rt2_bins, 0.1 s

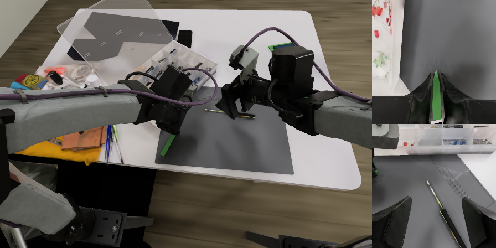R 384 -51 113, 49 74 -46, 83 -56 -1, 75. L 304 100 29, 37 -18 -91, -38 -93 3, 9. Camera 50 1 561, 45 11 -88, 12 -99 -7

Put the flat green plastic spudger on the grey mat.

0 128 128 128 128 128 128 35 128 128 128 127 127 128 246
